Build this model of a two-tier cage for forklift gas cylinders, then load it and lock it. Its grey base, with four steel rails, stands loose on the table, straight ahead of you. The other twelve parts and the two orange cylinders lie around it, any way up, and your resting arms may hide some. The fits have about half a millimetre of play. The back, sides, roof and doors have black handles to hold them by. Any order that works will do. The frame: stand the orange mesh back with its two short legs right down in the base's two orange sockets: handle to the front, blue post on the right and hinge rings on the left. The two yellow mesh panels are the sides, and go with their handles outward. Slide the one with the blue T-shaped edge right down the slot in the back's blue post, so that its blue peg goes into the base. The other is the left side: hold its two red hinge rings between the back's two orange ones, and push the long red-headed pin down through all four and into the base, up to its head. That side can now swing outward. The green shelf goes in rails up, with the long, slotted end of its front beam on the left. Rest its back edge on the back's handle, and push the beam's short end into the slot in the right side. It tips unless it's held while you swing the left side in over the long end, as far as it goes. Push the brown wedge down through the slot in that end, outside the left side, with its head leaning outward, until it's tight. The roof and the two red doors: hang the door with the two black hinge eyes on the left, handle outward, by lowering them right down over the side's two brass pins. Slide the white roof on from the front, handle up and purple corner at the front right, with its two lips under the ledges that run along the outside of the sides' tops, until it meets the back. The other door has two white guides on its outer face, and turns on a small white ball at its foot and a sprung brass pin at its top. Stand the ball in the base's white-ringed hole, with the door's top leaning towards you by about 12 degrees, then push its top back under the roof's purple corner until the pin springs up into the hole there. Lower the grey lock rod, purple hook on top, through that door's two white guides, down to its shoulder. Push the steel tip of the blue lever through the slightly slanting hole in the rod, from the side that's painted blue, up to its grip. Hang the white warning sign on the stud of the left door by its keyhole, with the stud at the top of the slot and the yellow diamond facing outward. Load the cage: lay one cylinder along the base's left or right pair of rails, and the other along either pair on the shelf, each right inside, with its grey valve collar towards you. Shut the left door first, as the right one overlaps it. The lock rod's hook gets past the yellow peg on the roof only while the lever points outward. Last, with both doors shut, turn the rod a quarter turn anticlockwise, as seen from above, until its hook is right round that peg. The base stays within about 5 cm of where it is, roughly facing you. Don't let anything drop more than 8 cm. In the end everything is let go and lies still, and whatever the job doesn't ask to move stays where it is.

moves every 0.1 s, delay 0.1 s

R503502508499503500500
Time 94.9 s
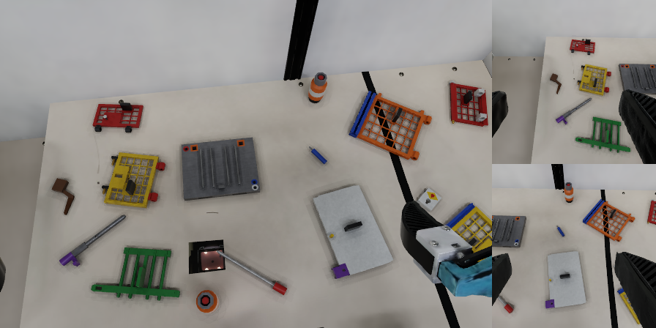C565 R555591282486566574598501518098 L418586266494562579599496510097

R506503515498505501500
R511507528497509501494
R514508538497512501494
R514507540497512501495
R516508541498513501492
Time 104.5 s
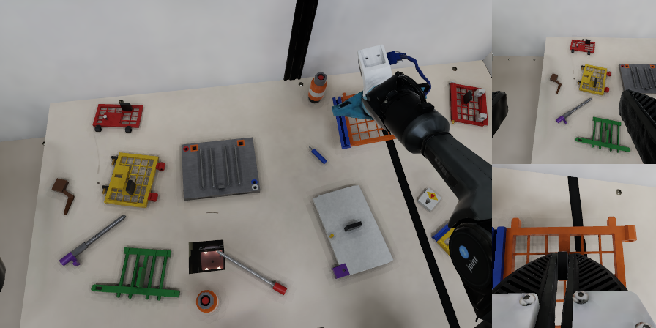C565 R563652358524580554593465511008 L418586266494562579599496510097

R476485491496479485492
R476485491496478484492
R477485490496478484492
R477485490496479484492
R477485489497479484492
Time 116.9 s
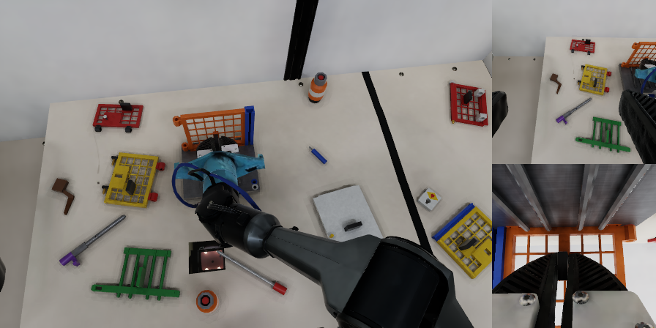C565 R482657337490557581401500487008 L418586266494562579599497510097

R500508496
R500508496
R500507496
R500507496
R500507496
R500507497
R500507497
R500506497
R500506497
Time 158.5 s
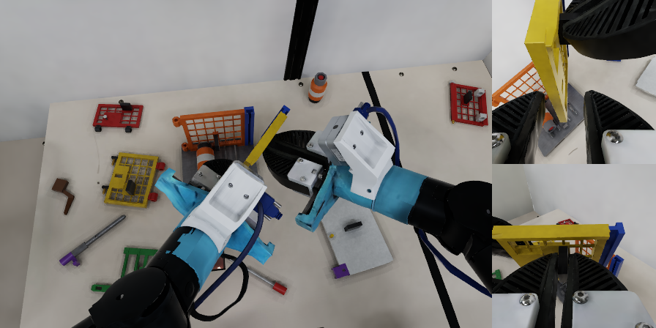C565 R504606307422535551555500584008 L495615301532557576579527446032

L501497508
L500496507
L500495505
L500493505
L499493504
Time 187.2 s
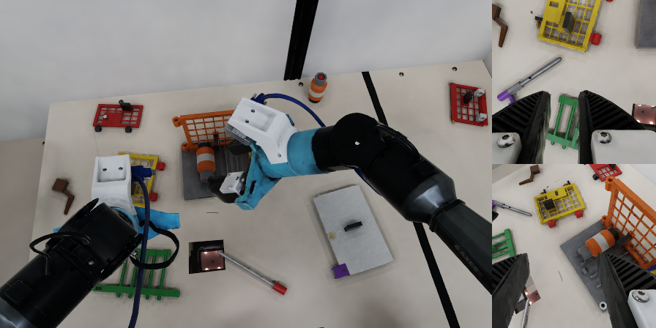C565 R484629310431570520540513591065 L445641289479593529597517515022

R469506500505493499500 L490507485492504492500
R470507502505494499506 L494506486494505490500
R466510502506493499506 L495505485495505488500
R461512504506493499505 L493504482495506486500
R471508502505494499500 L498504489497505490500
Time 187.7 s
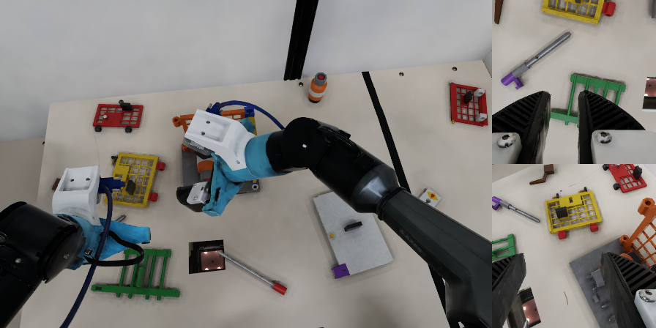C565 R471634309431571515529508595070 L438642282492598520599506510022

R473511505504495499500 L501502492499506489500
R470514509505494499500 L502500492501505488500
R465519512505494499500 L500498491502506486500
R474514508504495500500 L503499495502505489500
R475515507504495500500 L504497498505505489500
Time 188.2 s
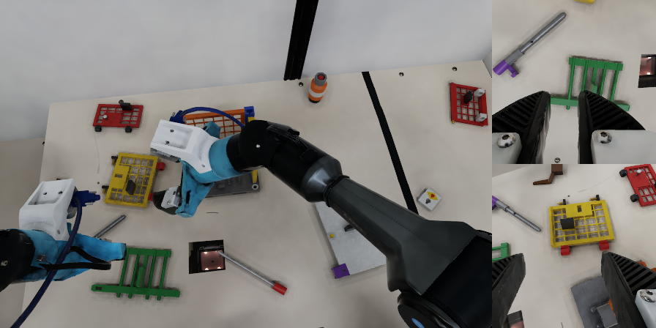C565 R459642310431572511521505598071 L435641276507598517600492504022

R472518508505495500500 L504495498507505487500
R469519509505495500500 L503493498508505486500
R472517506504496500500 L503488501513506486500
R476514505503496501500 L503484503517506485500
R484506505503498501500 L502481506522506487500
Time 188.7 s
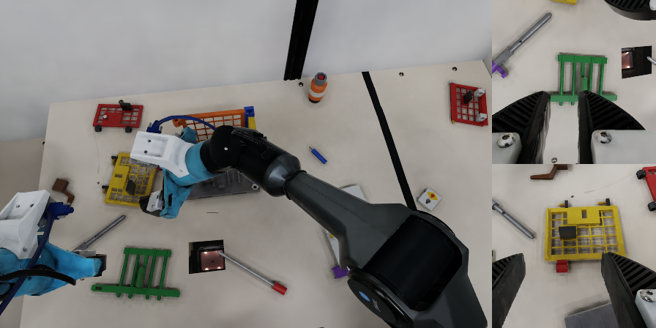C565 R449652312432573508513502599071 L435638273525594525597476497022

R491499504503499501500 L500478510525505489500
R494495503 L497476513526503492500
R495493503 L496477515525501495500
R495494502 L496482514519500497500
R496495502 L495485512516499498500
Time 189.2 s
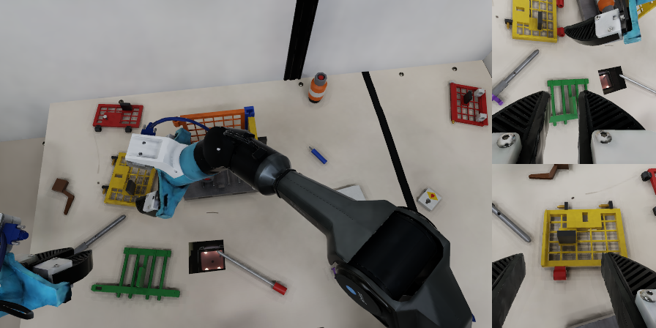C565 R447654312432573507512501599071 L434629275537578550593467482022

R497496501 L494487511514499499500
R498497501 L495489510513498500500
R499498501 L495490510511498500500
L495491509510498499500
L494491509510498499500
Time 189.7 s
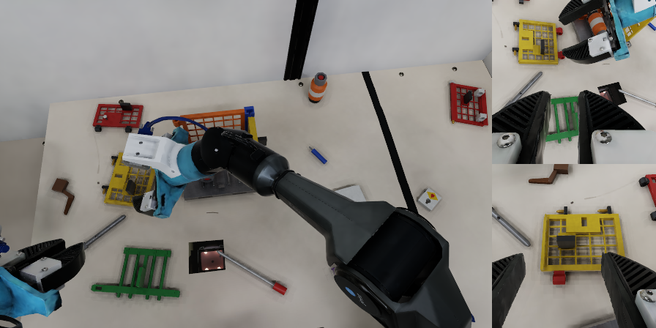C565 R446653313431572508512500599071 L433624277537569561593471477022

L494491509510498500500
L496492508508498500500
L498495506505498499500
L498498506503498499500
L498499505502498499500
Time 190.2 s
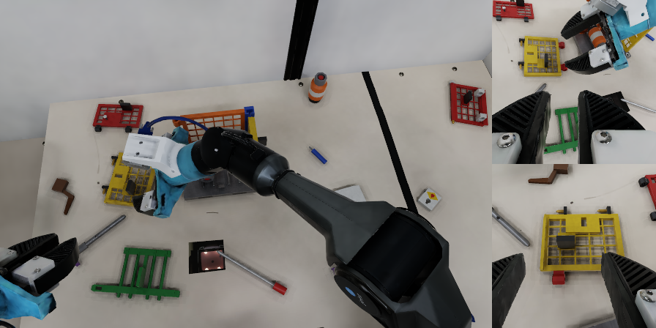C565 R446653313431572508512500599071 L431622278537564567593473475022

L497499505
L497499506502498499500
L498499505
L498500503
L499501502
hold
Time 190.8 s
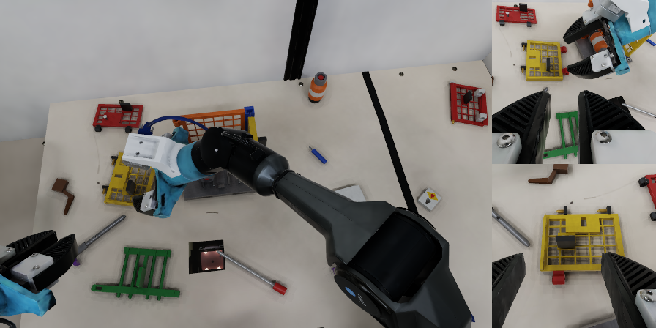C565 R446653313431572508512500599071 L431621279536563569593474476022

hold
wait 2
R497503500500500500495
R494506501500500500495
R488512501500500500478
R484519501499500500480
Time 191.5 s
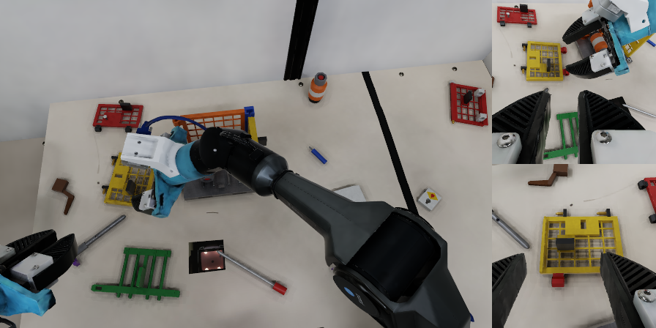C565 R445653313431572509512499599065 L431621279536562570593474476022

R488518500499501500489
R488518500499501500490
R488515501499501500491
R488514502499501500494
R491511501
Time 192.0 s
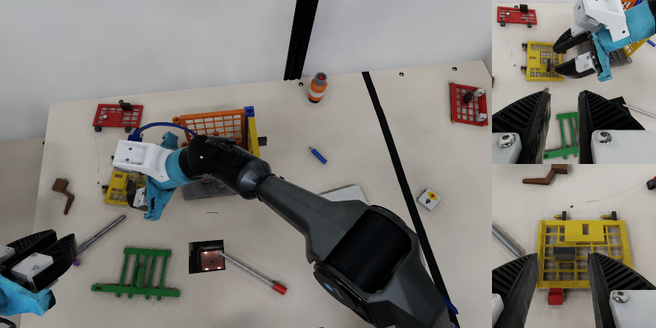C565 R440659313431572509512498599044 L431621279536562570593474476022

R493510501
R494510501
R494510501
R494511500
R495509500
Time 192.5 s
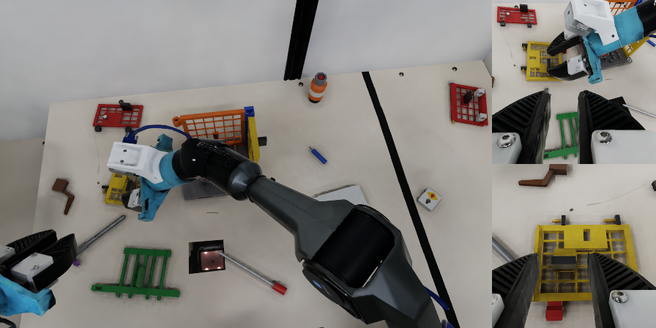C565 R437662314431572509512499599044 L431621279536562570593474476022

R496509500
R496508500
R498507500
R499506500
R500505500
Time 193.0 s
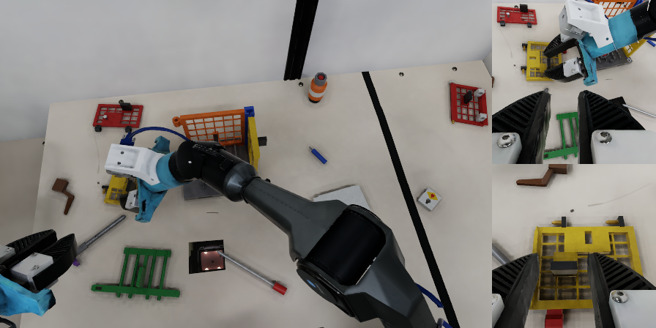C565 R435664314431572509512499599044 L431621279536562570593474476022

R500505500
R500505500
R500505500
R500504500
R500502500
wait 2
R500501500499499500460
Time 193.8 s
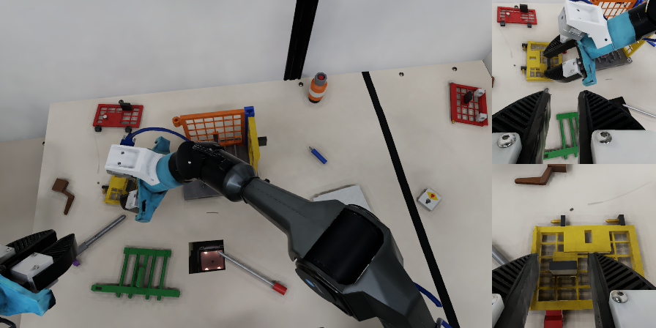C565 R435664314431572509513499599044 L431621279536562570593474476022

R500501500499499500460
R500501499500499500470
R501500498500500500476
R501500498499500500476
R501500499499500500476
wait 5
R501494498 L495502501500500503500
R501489498 L490505502499499505500
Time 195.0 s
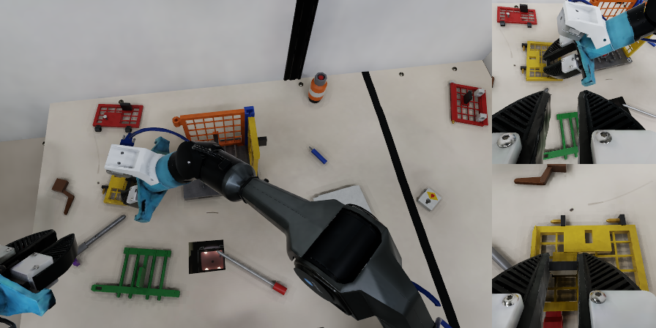C565 R435665314431572509512500599024 L431621279536562570593474476022

R503475496501499501490 L477508506499497512500
R506462494 L465512509498495518500
R510453492503499502490 L459510511498495520500
R512449491504499504490 L460505511499495520500
R513453490505499504490 L464502511500496518500
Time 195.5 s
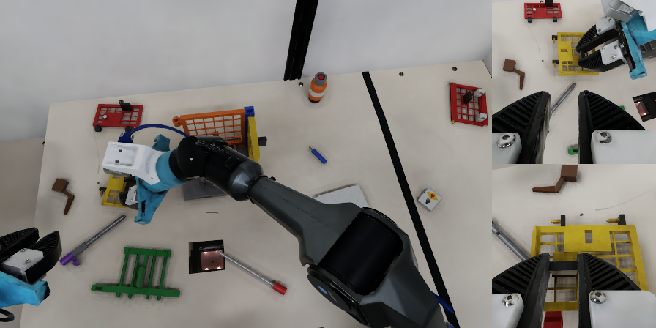C565 R438654310431572507510501599024 L419626282519570569598492481022

R516457493505499504490 L465499511501497518500
R519457496506498505490 L465497512501497519500
R520459499506498505490 L467495512502498518500
R522458507507498506490 L468493513502498518505
R523458513508498507490 L469491513503499518505
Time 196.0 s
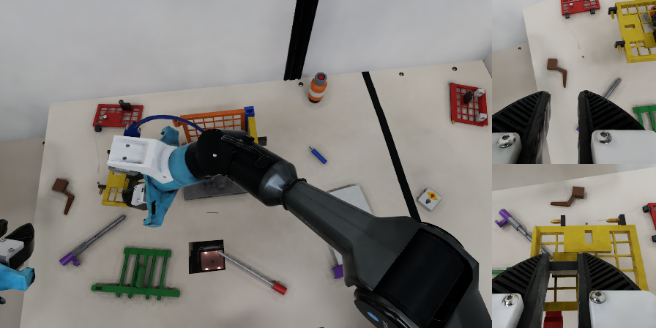C565 R445640306427568508508497600024 L408627285502572569598512484023

R524459515508498507490 L470489513503499518500
R525458516509498507490 L471486514503499519500
R526458515510497508490 L472484515504500519500
R526458515510497508490 L472483516504500519500
R526458514511497508490 L474481517505501518505
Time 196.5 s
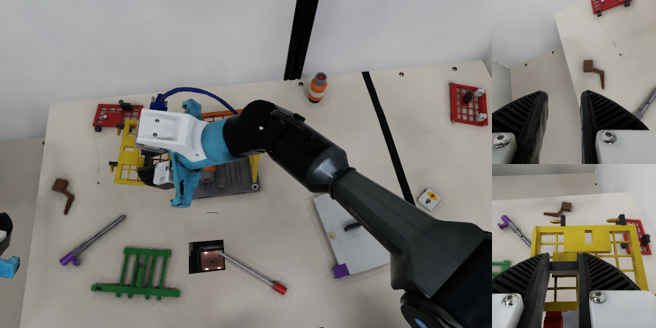C565 R455626311421561511505489599024 L397625289485569570593535485026

R526457512512497508490 L476479517505501518505
R527457510512496508490 L477478518505502518500
R527457508513496508490 L479476519506502518500
R527457507513497508490 L482475519506503518500
R527457506514497508490 L484473519506503518500
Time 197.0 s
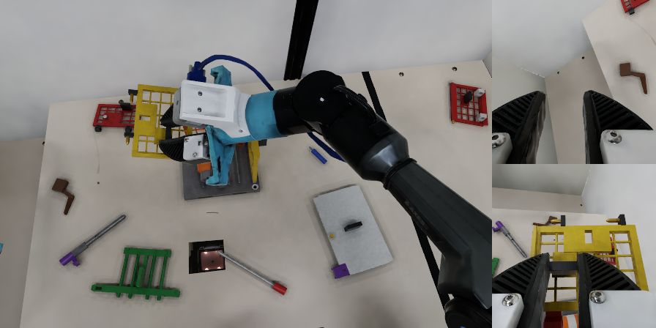C565 R466611316415551515502475597024 L388620295472562574582555485031

R527457505515497508490 L486471521507504519500
R527456503515498508490 L487469522508505519500
R523461502514498507490 L490471521507505517500
R518468501512499505490 L493467523508506518505
R515473500510499504490 L495463526509507521505
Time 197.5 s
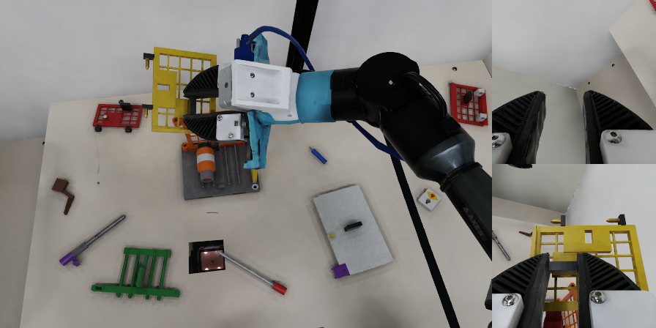C565 R476596318410539520502459591024 L382613301463549579566573485032

R510481500506499503490 L499459529510509523505
R505487500504499502490 L504457530511510523500
R502491500502500502490 L510457530511512522500
R501492501 L514458530511512522500
R501492501 L519459529511513522500
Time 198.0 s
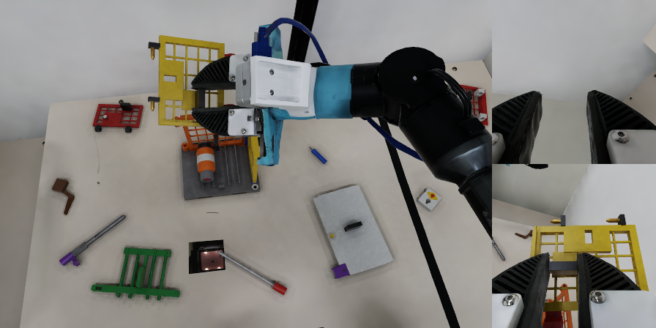C565 R479593318409536520502455589024 L382601312463530588540591486037

R501492502 L523460528511514522500
R501493502 L528462527511515520506
R501495501 L532463525511515519506
R501496501 L537466523511517519505
R500496501 L539468521511517518500
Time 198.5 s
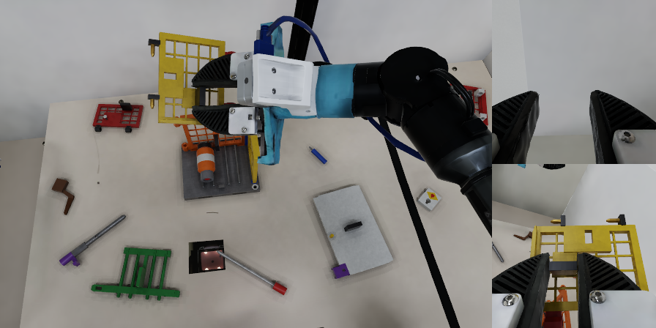C565 R479591318409535521503454589024 L390590322475511596511599491043

R500498501 L543470519511518518500
L546472517510519517500
L534479511507514512500
L535482508507514511500
L540484508507516512500
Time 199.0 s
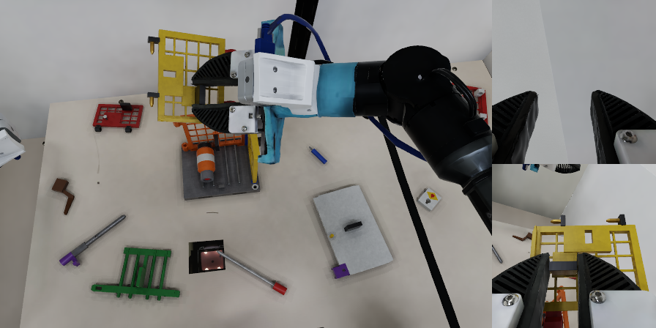C565 R479591318408534521503453588024 L404582329495498600488599501044

L533485506506513509500
L538486504506515510505
L542488503506517510505
L535489503506514508500
L539491501506515509500
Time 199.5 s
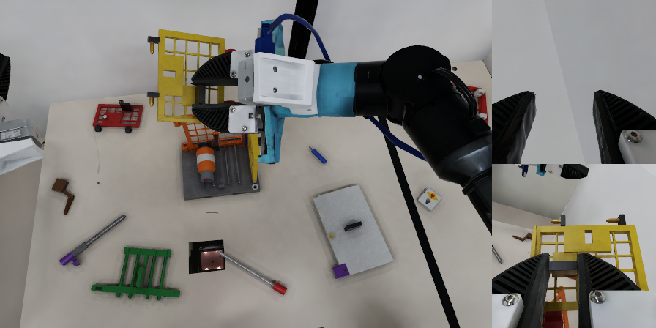C565 R479591318408534521503453588024 L417580332514493599475596510048

L543492499506517510500
L536493498505514508500
L539495495504516509500
L542497494504518510500
L536497495504515508500
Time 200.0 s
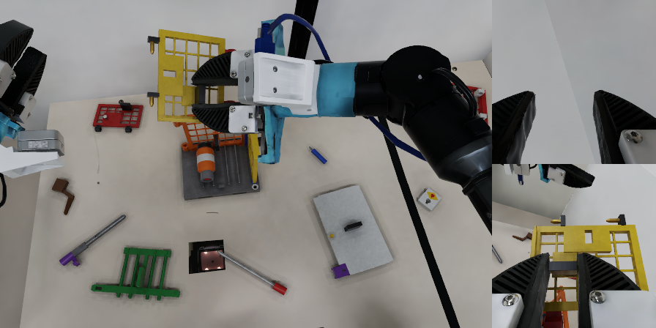C565 R479591318408534521503453588024 L430580332534491594467592520049

L538500492504517508506
L541502489503518508506
L534501490503515507500
L536503487503516508500
L535505486502517507500
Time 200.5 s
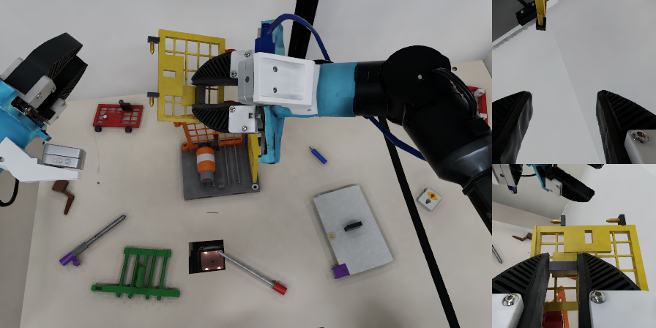C565 R479591318408534521503453588024 L445582329555494583462587531054

L533504487502516507500
L529505487502514506500
L525504488501512505500
L521503489501511504500
L518502490501509504500
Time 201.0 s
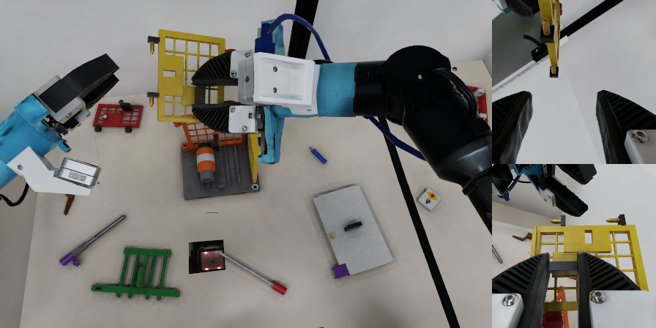C565 R479591318408534521503453588024 L454585325568497573462584539054

L516501492501508503500
L513500493501506502500
L512500494501506502500
L511500494501506502500
L511501494501506502500
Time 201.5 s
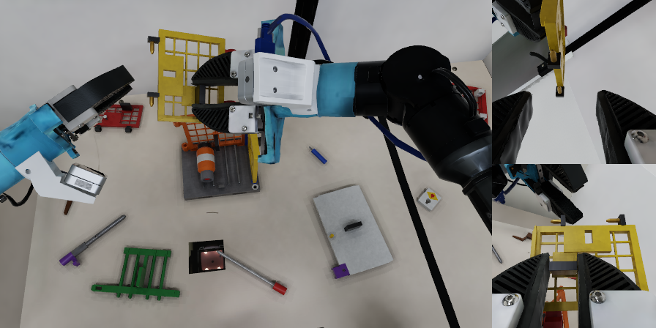C565 R479591318408534521503453588024 L458587322573499568462583542054

L511500494501506502500
L509499495501505502500
L507498496501503501500
L505497497
L504497498
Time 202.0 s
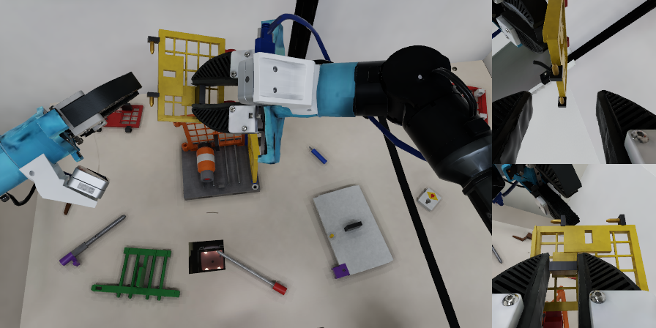C565 R479591318408534521503453588024 L460588321576500565463582544054

L504497498
L504497498
L504497498
L502497499
L501498499
hold
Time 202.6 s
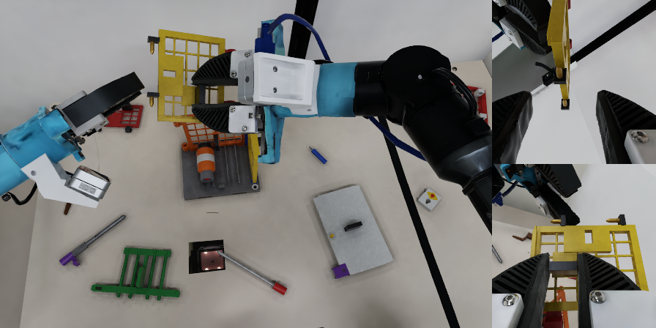C565 R479591318408534521503453588024 L461587321577500564463581545054

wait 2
L504499504499500500493
L509498507499500500493
L514499512499499500481
L515501516499498500484
L513502518499497500491
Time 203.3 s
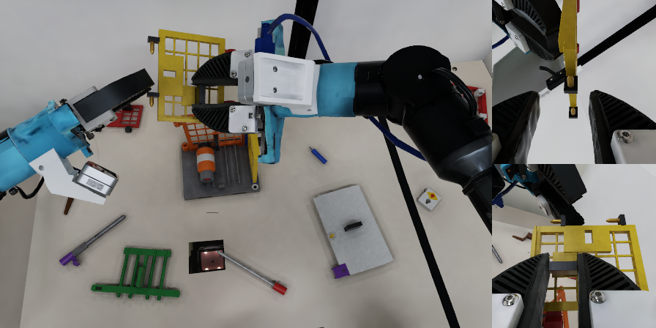C565 R479591318408534521503453588024 L466586321579500562464581546037

L506502514499497500500
L503501513499497500500
L503501512499497500500
L504501512
L504501511
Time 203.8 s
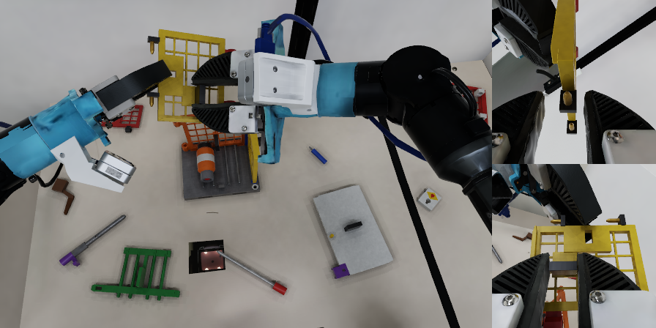C565 R479591318408534521503453588024 L470586325579501562463581546033

L503501511500497499500
L503501511500497499500
L502501511
L500501510
L498501508
